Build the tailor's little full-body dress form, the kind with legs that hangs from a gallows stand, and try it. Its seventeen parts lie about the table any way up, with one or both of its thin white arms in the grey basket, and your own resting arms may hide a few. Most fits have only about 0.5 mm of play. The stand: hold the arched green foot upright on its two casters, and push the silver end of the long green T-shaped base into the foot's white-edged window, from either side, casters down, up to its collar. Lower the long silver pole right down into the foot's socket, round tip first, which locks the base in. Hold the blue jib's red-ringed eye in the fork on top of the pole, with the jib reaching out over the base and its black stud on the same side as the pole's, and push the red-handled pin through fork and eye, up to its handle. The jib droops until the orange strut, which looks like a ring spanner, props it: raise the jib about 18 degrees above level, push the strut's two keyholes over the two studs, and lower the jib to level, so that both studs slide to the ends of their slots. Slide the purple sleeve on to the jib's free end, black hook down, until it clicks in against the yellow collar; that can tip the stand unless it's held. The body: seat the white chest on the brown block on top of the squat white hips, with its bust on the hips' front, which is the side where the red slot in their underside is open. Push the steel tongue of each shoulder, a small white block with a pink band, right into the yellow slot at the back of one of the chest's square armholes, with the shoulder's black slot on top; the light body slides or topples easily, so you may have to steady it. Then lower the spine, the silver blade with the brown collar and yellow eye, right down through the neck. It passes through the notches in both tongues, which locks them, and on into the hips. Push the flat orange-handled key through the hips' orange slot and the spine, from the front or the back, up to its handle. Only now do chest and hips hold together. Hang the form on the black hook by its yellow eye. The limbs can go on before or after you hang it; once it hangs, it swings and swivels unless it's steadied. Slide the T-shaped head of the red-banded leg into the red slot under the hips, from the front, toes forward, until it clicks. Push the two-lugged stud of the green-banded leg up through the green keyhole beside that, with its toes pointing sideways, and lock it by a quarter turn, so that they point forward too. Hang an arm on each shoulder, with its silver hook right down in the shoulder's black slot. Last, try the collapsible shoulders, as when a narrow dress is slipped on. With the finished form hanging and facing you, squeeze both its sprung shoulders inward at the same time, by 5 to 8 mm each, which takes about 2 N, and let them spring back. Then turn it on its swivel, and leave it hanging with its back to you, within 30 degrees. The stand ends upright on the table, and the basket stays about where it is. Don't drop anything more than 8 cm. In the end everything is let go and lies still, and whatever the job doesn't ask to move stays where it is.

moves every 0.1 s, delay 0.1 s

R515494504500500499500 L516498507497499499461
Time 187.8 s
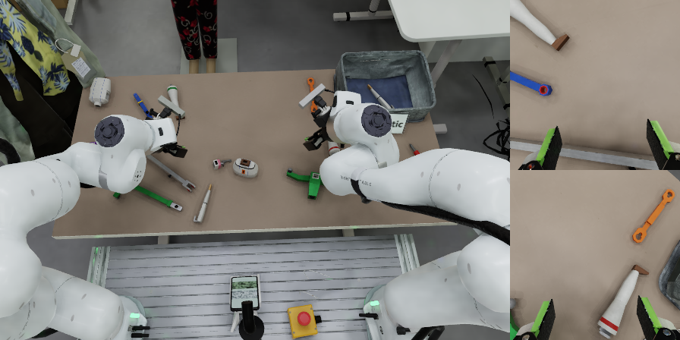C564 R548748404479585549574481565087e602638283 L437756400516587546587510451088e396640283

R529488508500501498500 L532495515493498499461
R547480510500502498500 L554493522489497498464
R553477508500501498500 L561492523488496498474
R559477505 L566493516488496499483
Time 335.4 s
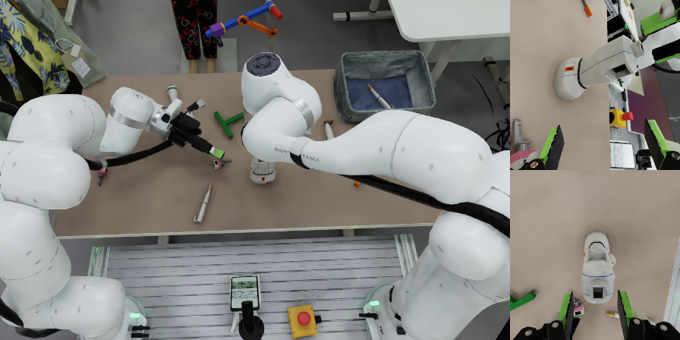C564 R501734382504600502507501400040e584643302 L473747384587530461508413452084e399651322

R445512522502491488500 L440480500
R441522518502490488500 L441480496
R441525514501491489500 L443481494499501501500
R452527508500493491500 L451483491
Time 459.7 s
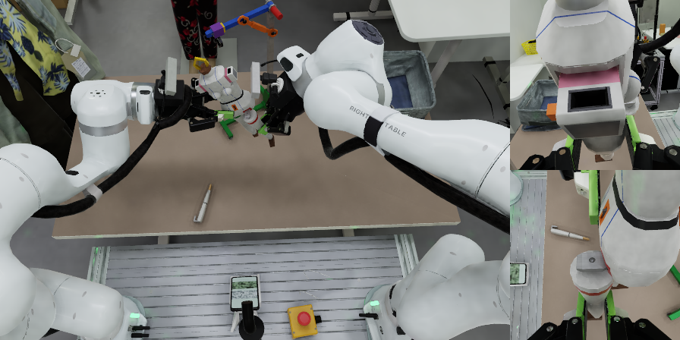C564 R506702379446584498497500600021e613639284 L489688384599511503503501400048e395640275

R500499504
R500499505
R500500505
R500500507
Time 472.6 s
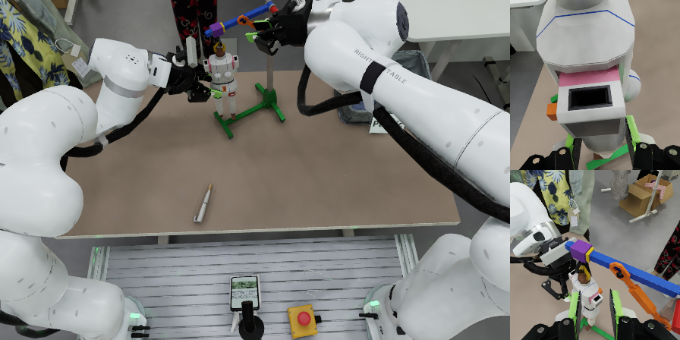C564 R500667422424546545549497587034e605639292 L476725428583554513515501401048e402646311

L499500500499507500490
L499500499500504501490
hold
L499501498499500500517
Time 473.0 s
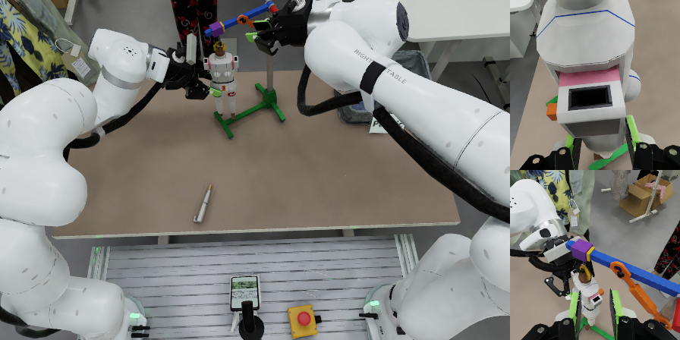C564 R500667422424546545549497587034e605639292 L476725429584554506507501400048e402648315

L500501498499500500517
L500500498499500500517
L499501499500500500510
L499502499
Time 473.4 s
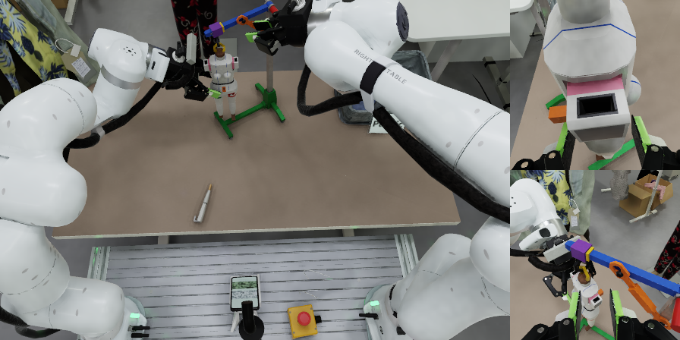C564 R500667422424546545549497587034e605639292 L476725428584554506507500400065e402647315

L499502499
hold
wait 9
R490513502499504499506 L487492500
R479526503498509498506 L474484499
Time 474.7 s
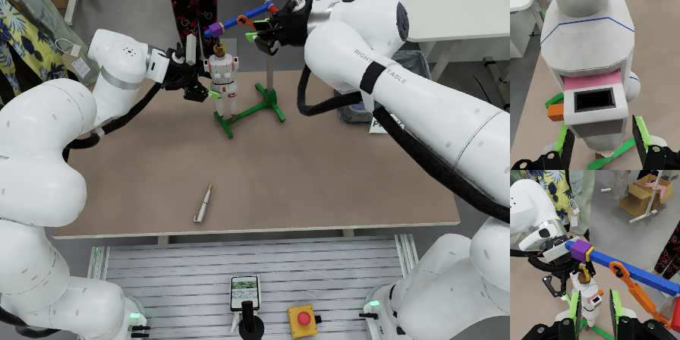C564 R500668422424547545550498587035e604639293 L475725428584554506507501400064e402648315

R471536503498512497500 L472489501499507500476
R472534502498512498500 L482501504499514501476
R483524501498509500500 L498525512498521500479
R488517500499506501500 L505537513498524498489
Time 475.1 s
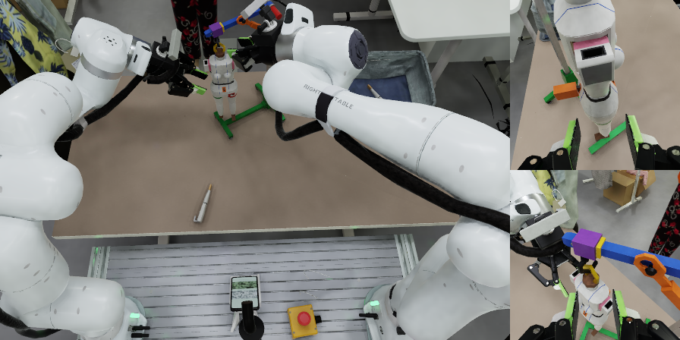C564 R488683423434551555564499577040e596639296 L466725429583554491489500401042e400652322

R495507499 L502538510498522496500
L496532509498519496500
R501498500 L492521504499514496500
R501498499 L493516504499510497500
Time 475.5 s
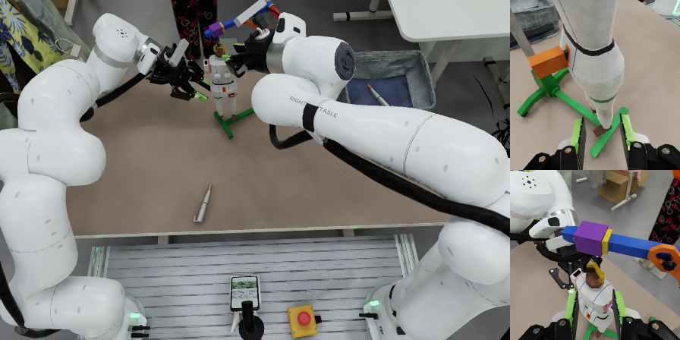C564 R487685423434550556565500576040e594640297 L465739432581548467462500408040e400667341

L496508501499505499500
hold
L500498500
hold
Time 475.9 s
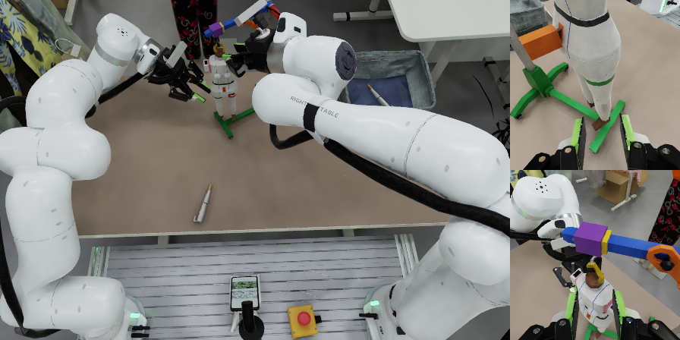C564 R487685423434550556565500576040e594640297 L465741433580547463458500409040e399672346

hold
hold
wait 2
R494506506
R489512512
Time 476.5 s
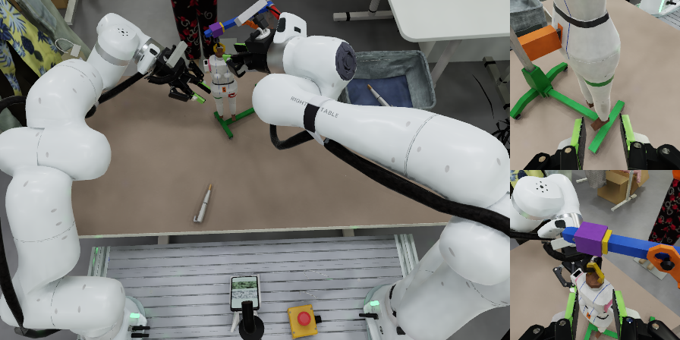C564 R486686423434550556565500576040e592640298 L465741432580547463458500409040e399672346

R484515517
R483512517501499500500
R487507512
R490506510
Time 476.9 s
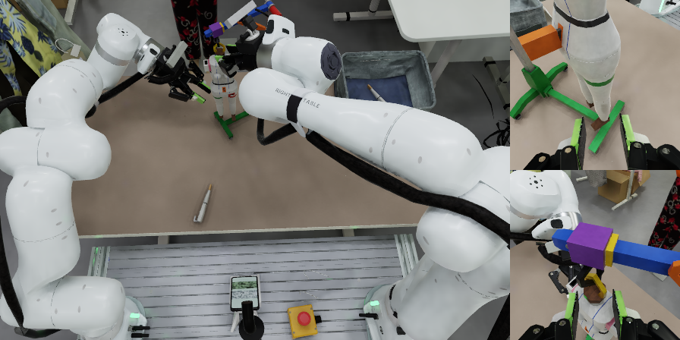C564 R481691428434550556565500576040e587642303 L465741432580547463458500409040e399672346

R495503505
R497501502
R500499501500500500460
R500499501500500500460
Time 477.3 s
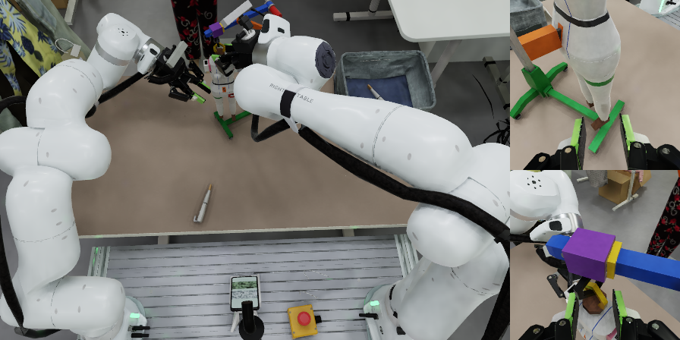C564 R479692430434550556564500576037e584642305 L465741432580547463458500409040e399672346

R500500501500500500463
R499500500500500500473
R500500501500500500475
R500500501500500500475
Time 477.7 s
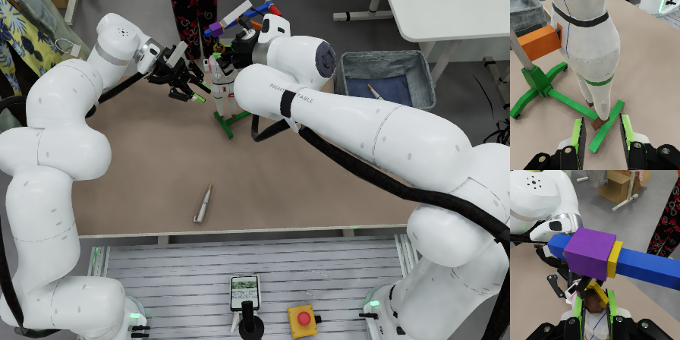C564 R479692430434550556564500576025e584642305 L465741432580547463458500409040e400672345

R500500501500500500475
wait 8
L508505496500499500500
L515511492500497500500
L521514490501497500500
L519511490
L514507493
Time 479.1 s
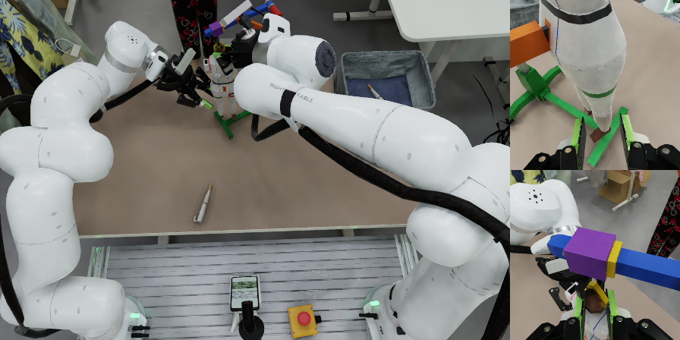C564 R479692430434550556564500576025e584642305 L472746429580548465460500408040e402670344

L511506495
L506504497
L502500499
L499499500500499499460
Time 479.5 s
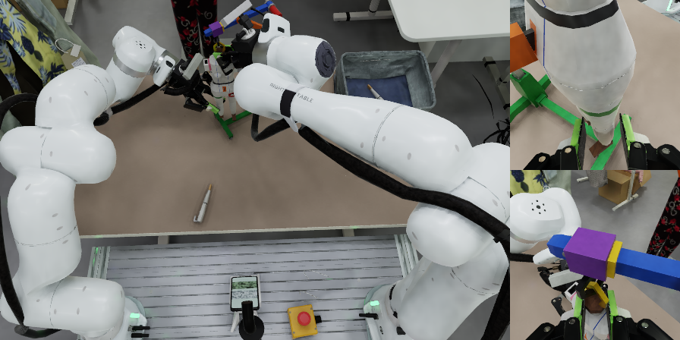C564 R479692430434550556564500576025e584642305 L475748428580548465460500408040e403670343

L499499499500499499460
L500500499500500500463
L501499499500500500472
L500500500500500500478
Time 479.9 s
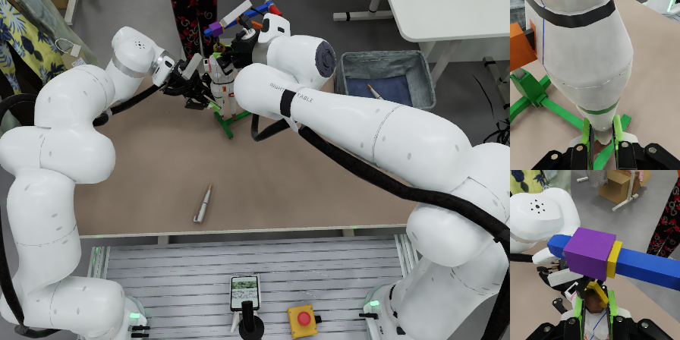C564 R479692430434550556564499576025e584642305 L475748428581548465460500408022e403669343

L500500500500500500478
L500500500500500500478
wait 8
L500499500500493500490
L500498500500487500490
L500498498501480499490
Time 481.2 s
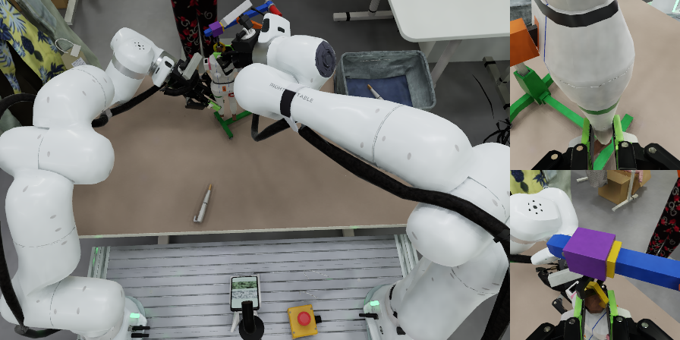C564 R479692430434550556565499576025e584642305 L474748429583548473469499405022e403666339

L501499499501478499490
L502499499500475499490
L502498500500475500490
L502498500501474500490
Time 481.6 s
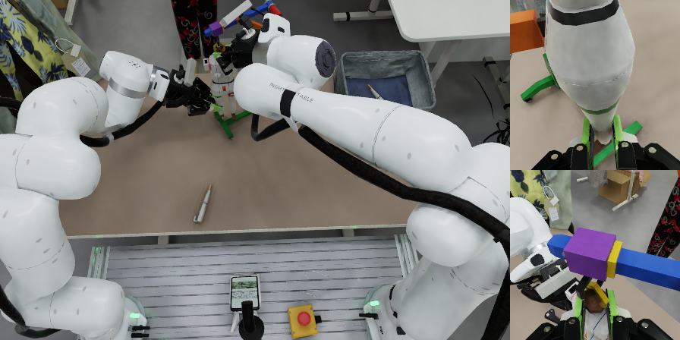C564 R479692430434550556564499576025e584642305 L475748429588548503504499400022e403655327

L502498500501474499490
L502499500501475499490
L501498500501477499490
L501498501501480500490
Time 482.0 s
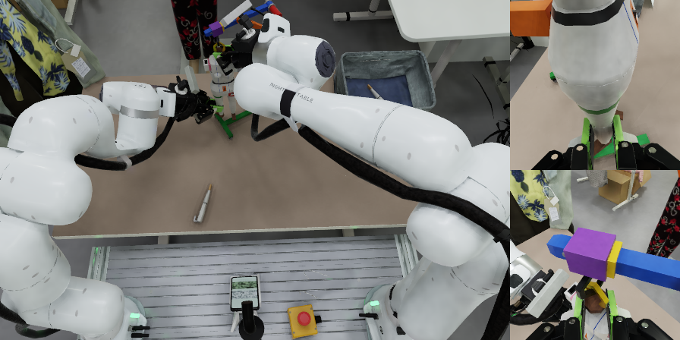C564 R479692430434550556564500576025e584642305 L475748429581548535540500408022e405648316

L501498501501483500490
L501498501501492499490
L501498501
L500497502
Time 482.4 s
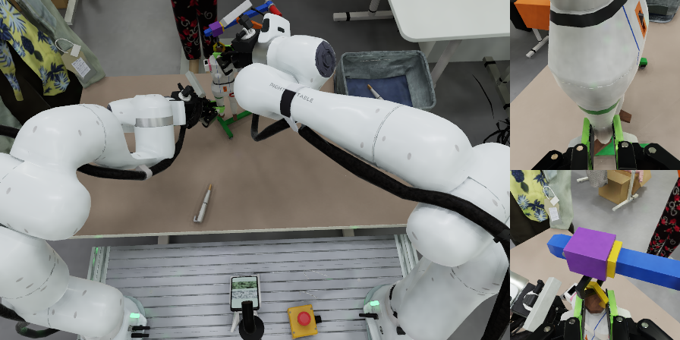C564 R479692430434550556564500576025e584642305 L475748428575548546553500415022e406646312

L500498502
L500498502
L500498502
L500498502
L500498501
hold
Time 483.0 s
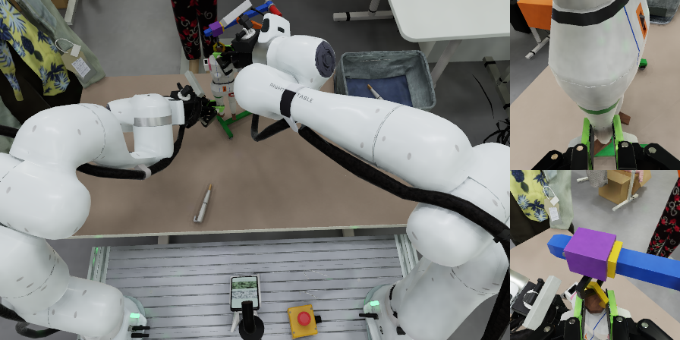C564 R479692430434550556564500576025e584642305 L475748429575547546552500415022e406646312

hold
L500499501500500500515
L501499500500500500515
L501499500500500500515
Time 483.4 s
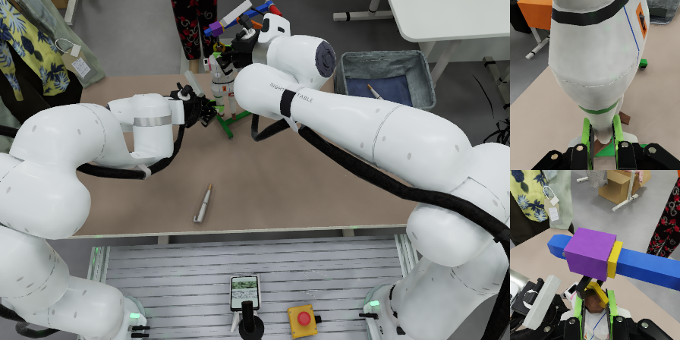C564 R479692430434550556564499576025e584642305 L475747429575547546552501415028e406646312

L499502499499499501508
L499505498
L500502499
hold
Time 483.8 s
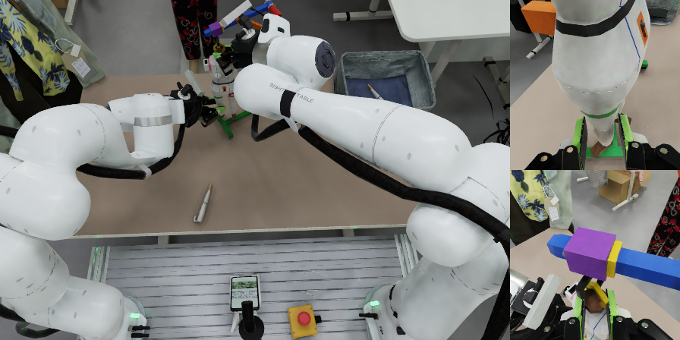C564 R479692430434550556564499576025e584642305 L475747429575547546553500415037e406646312

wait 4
L501501500500508500500
L501502499500515500500
L497501502499521499500
L498500502500524499500
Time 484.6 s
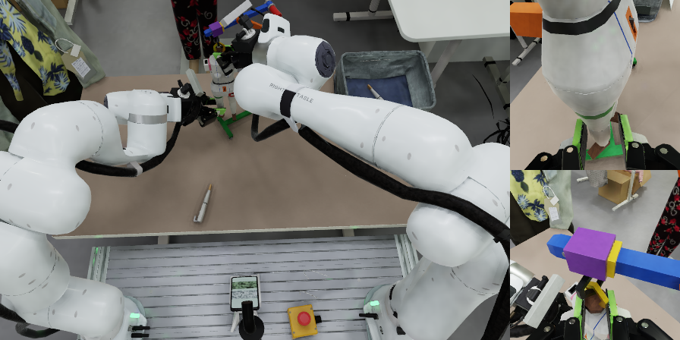C564 R479692430434550556564499576025e584642305 L475748428582548532535501406037e405649316

L501499501499528500500
L501500501499529500500
L500500502499529500500
L499499502499529500500
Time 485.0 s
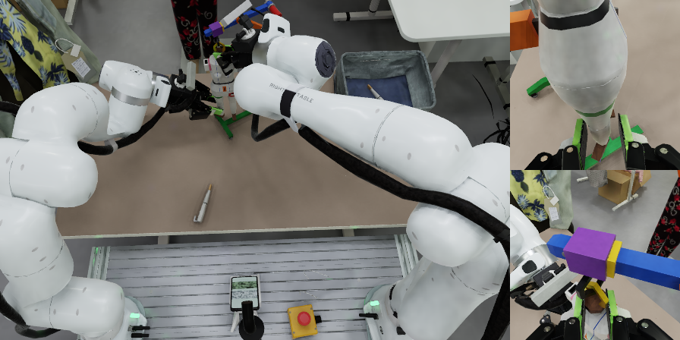C564 R479692430434550556564499576025e584642305 L475748428588547495494500400037e403657329

L500499501500528500500
L500498502500526500500
L500499501500521500500
L500498502499518500500
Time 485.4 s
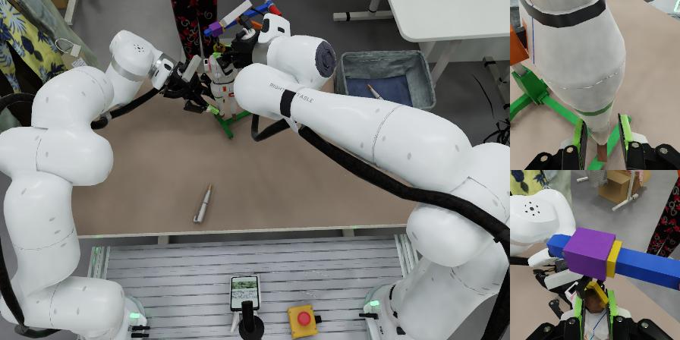C564 R479692430434550556564499576025e584642305 L474748428580548462457500410037e403670343

L501498501499510500500
L501498502500503500500
L500498500501500500463
L500498498501500500463
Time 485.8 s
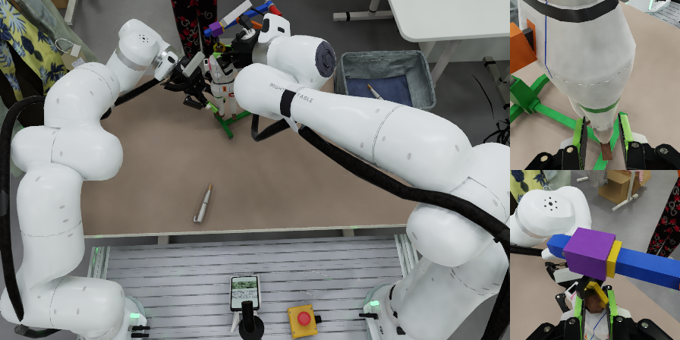C564 R479692430434550556564499576025e584642305 L474748428576548456450500414034e404677348

L501500499500500500466
L501500499500500499476
L501500500500500499479
L501500500500500500479
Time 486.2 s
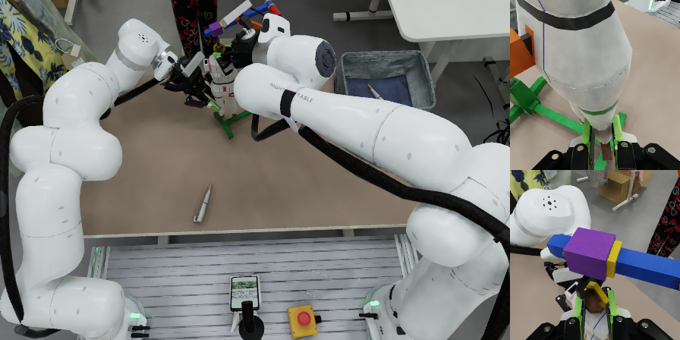C564 R479692430434550556564500576025e584642305 L474748428576547456450500414021e404676348

L500500500500500500479
hold
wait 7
L500499500500494500490
L500499501500488500490
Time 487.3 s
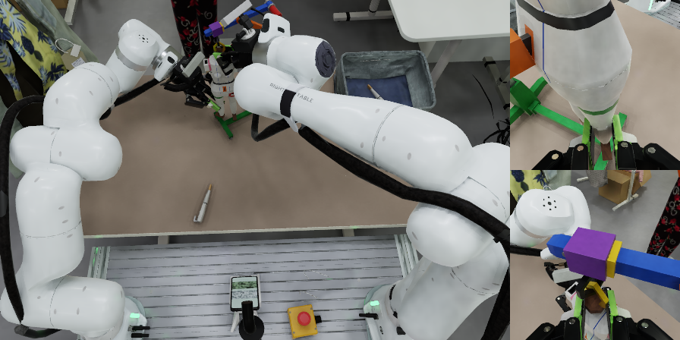C564 R479692430434550556564500576025e584642305 L475748428577547456451500413021e403675347

L500499499501483500490
L501499498501481500490
L502499498500479499490
L502499498500478499490
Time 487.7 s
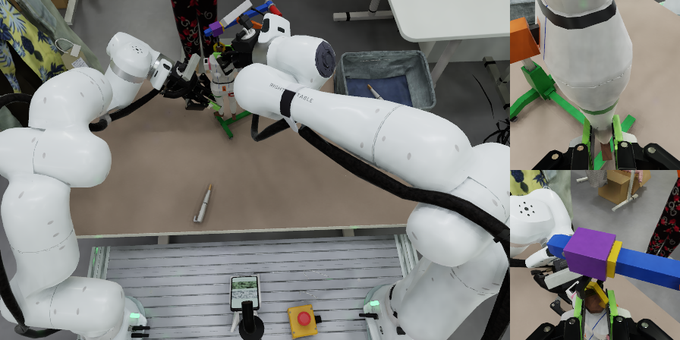C564 R479692430434550556565499576025e584642305 L474748429586548481478500402021e403662336

L502499499500476500490
L501499499501475500490
L502499499501474500490
L502499499501475499490
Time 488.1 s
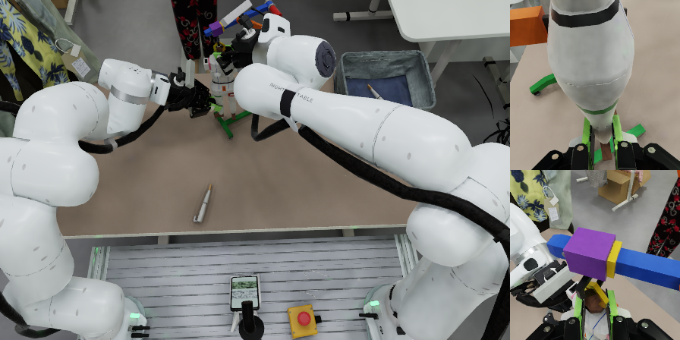C564 R479692430434550556564500576025e584642305 L475748429587548513515500401021e404652323

L502499499500476500490
L502499499500477500490
L502499500501479500490
L502499500501480499490
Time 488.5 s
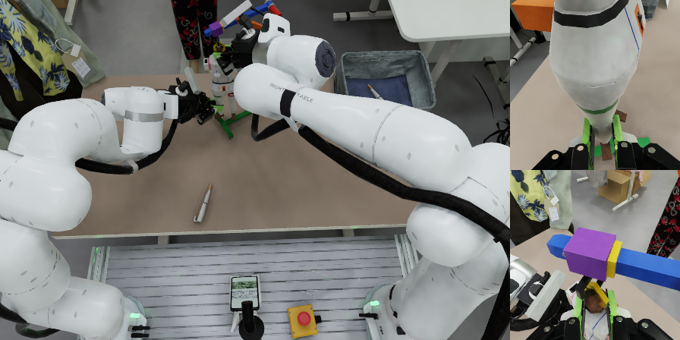C564 R479692430434550556564500576025e584642305 L475748429577548542548500412021e406647313

L501499500501483499490
L501498500501486500490
L501498500501493500490
hold
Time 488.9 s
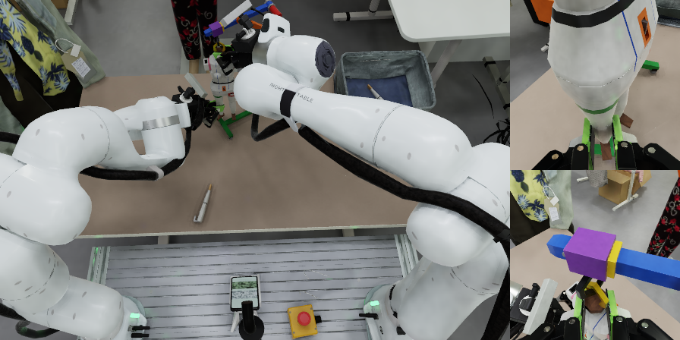C564 R479692430434550556564500576025e584642305 L475748429567548556564500423021e407646310

hold
hold
hold
hold
hold
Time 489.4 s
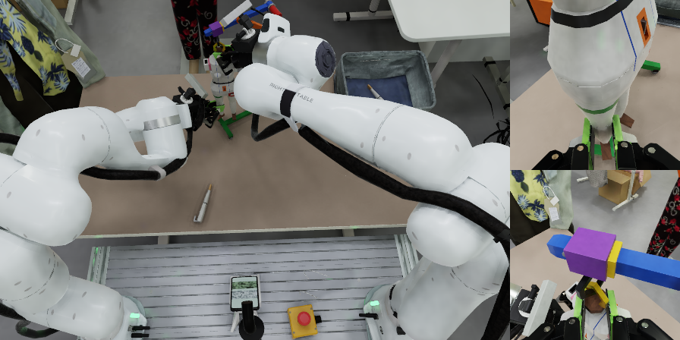C564 R479692430434550556564500576025e584642305 L475748429568547556564500423021e407646310

hold
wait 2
L500500500500500500516
L500500500500500500516
L500500500500500500516
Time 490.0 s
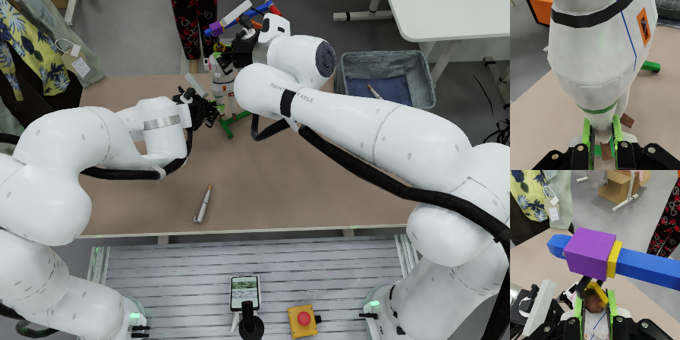C564 R479692430434550556564500576025e584642305 L475747429568547556564500423028e407646310

L499502499499500501509
L499503499
hold
hold
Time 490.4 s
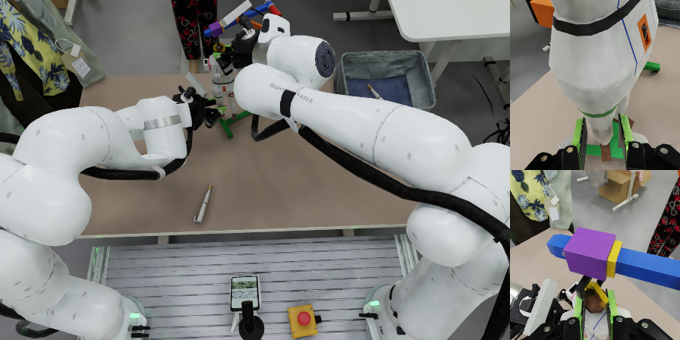C564 R479692430434550556564500576025e584642305 L475747429568548556564500423037e407646310

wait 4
L501500501500507500500
L502501502501515499500
L499501502500521499500
L497501501499524500500
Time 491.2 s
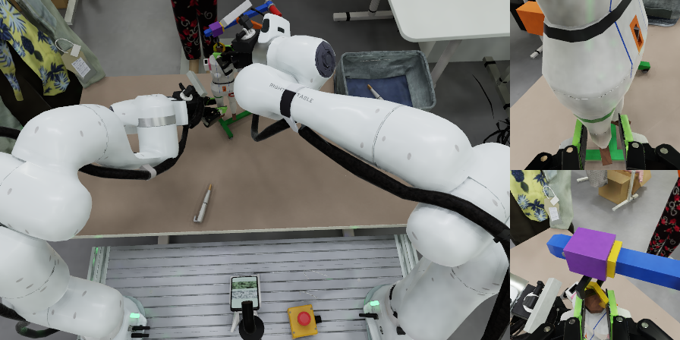C564 R479692430434550556564499576025e584642305 L476748429577547543548502412037e406647314

L501499499498526500500
L500500500499527500500
L499502500499528500500
L500500500499528500500
